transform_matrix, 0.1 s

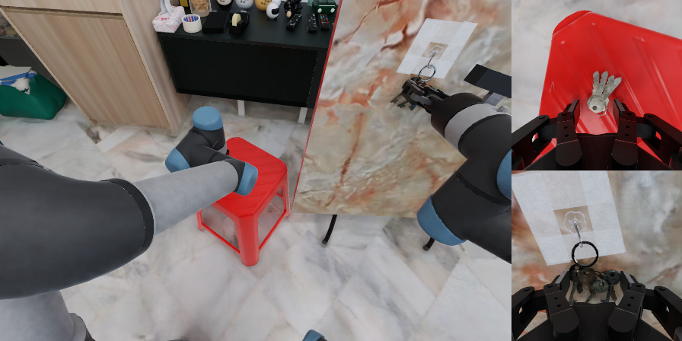R 599 -314 421, 95 3 -31, -5 -97 -24, 63. L 584 172 23, 0 0 -100, 97 -25 0, 42. Camera 145 2 750, 55 5 -83, 10 -100 0
right matrix: 0.310 -0.049 0.949 0.599 -0.242 -0.970 0.029 -0.314 0.919 -0.239 -0.313 0.421; gripper: 0.063
left matrix: 0.247 0.969 0.001 0.584 0.969 -0.247 -0.001 0.172 -0.001 0.002 -1.000 0.023; gripper: 0.042

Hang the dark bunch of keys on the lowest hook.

right matrix: 0.309 -0.049 0.950 0.598 -0.242 -0.970 0.029 -0.313 0.920 -0.238 -0.312 0.421; gripper: 0.085
left matrix: 0.245 0.970 0.002 0.585 0.970 -0.245 -0.002 0.171 -0.001 0.003 -1.000 0.025; gripper: 0.002
